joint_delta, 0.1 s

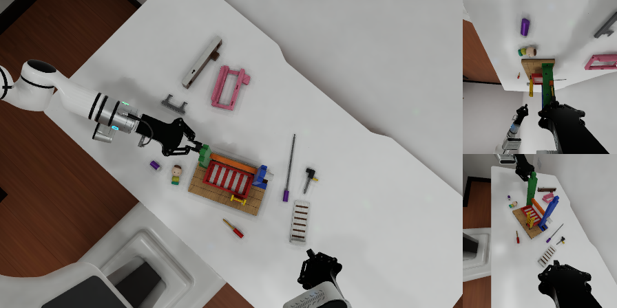R joints 51 52 -4 97 32 2 -160, 342 -229 165, 33 37 -87, 94 -21 27, 0. L joints -29 -83 -12 -50 -20 -55 -31, 341 116 157, 36 -84 -39, 92 40 -1, 11. Camera 319 -14 843, 9 9 -99, 68 -73 0

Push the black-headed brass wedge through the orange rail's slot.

L498497503508503492498489
